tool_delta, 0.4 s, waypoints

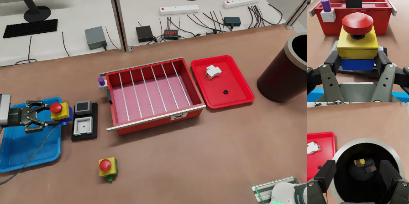R 657 431 558, -5 86 50, 99 0 11, 82. L -428 664 303, 86 43 27, 28 2 -96, 63. Camera 790, -1 88 48, 100 1 0

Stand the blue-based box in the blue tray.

R500500500500500500501 L403439395540500479460
